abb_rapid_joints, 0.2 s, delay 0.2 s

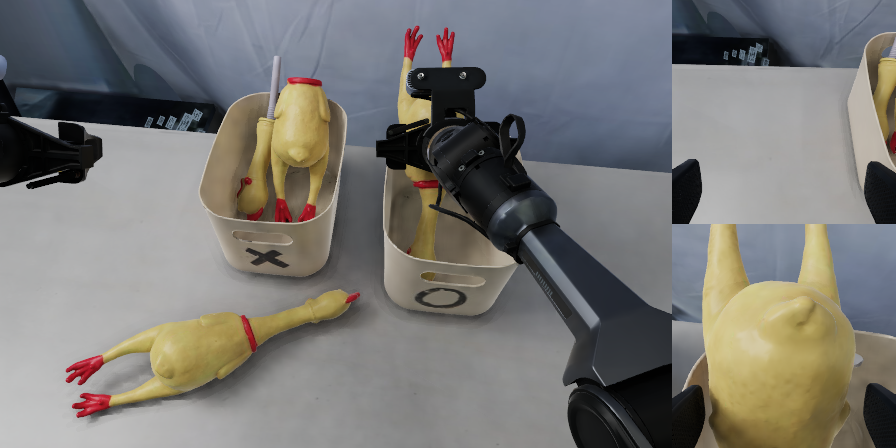R joints 25 133 -116 -30 33 38, 598 -88 169, 78 4 -62, 9 -99 6, 91. L joints 7 87 -71 -12 32 15, 432 331 271, 77 0 -64, 0 -100 0, 88. Camera 71 -16 651, 61 8 -79, 12 -99 0
T_ROB_R: MoveAbsJ [24.9,132.7,-116.3,-29.9,33.3,37.6], vmax, fine, tool0;
T_ROB_R: g_MoveTo 90.6;
T_ROB_L: MoveAbsJ [6.9,86.8,-70.7,-12.3,31.6,14.8], vmax, fine, tool0;
T_ROB_L: g_MoveTo 88.4;

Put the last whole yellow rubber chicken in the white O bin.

T_ROB_R: MoveAbsJ [24.9,128.6,-115.9,-20.6,38.2,20.0], vmax, fine, tool0;
T_ROB_R: g_MoveTo 91.4;
T_ROB_L: g_MoveTo 89.4;
